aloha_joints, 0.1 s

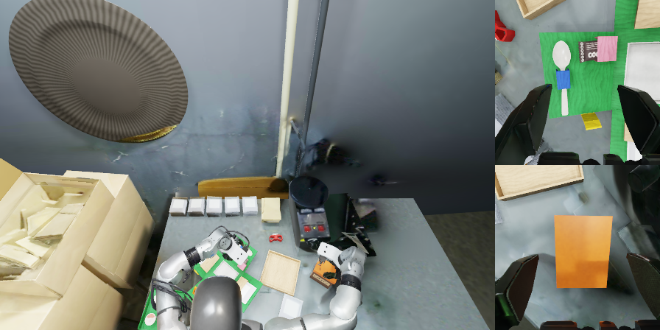R joints -50 -94 49 37 33 1 80, 236 -387 141, 15 20 -97, 81 -58 1, 81. L joints -94 35 -75 13 -7 13 -68, 314 -27 115, 5 -35 -94, -69 67 -29, 59. Camera -50 -46 1071, 66 -4 -75, -4 -100 1
[-1.646, 0.603, -1.312, 0.230, -0.130, 0.219, -1.180, 0.72, -0.872, -1.640, 0.863, 0.654, 0.574, 0.018, 1.405, 0.99]

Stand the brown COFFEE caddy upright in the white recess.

[-1.825, 0.652, -1.310, 0.322, -0.314, 0.166, -1.566, 0.98, -0.855, -1.604, 0.887, 0.675, 0.531, 0.024, 1.357, 1.00]
